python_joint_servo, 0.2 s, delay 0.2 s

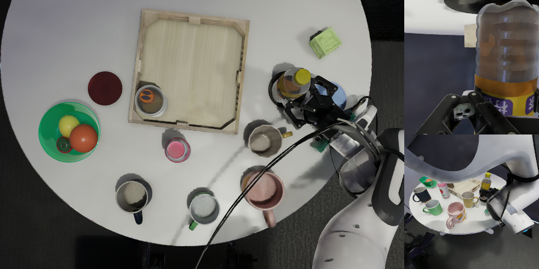R joints -37 74 -2 -65 91 98 -136, 721 -253 98, 68 72 -14, -73 69 1, 58. Camera 539 -33 1078, 5 -1 -100, 2 -100 1
arm.servo_j([-0.644, 1.284, -0.042, -1.140, 1.595, 1.705, -2.372])
arm.gripper.move(0.058)

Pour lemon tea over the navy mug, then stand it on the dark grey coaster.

arm.servo_j([-0.653, 1.301, -0.036, -1.124, 1.601, 1.710, -2.389])
arm.gripper.move(0.018)
